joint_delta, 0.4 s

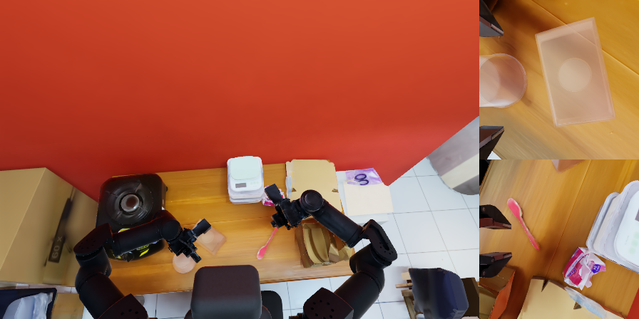R joints -50 -52 58 -104 -146 72 -82, 365 -205 212, 10 4 -99, 43 -90 0, 33. L joints -58 49 -88 -108 108 70 44, 283 191 77, -1 0 -100, -75 -66 0, 107. Camera 77 -41 1329, 47 0 -88, -3 -100 -1

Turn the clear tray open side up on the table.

R500500500500500500500499 L423430438448165584162500
